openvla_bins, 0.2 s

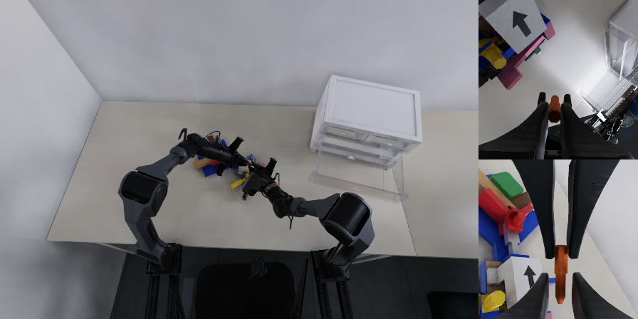R 52 26 948, -42 -57 71, 51 -79 -34, 17. L 18 9 936, 79 26 56, 50 -80 -33, 9. Camera 992, -1 -46 -89

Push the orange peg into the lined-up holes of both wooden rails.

132 133 121 128 128 128 45 128 128 128 128 128 128 0
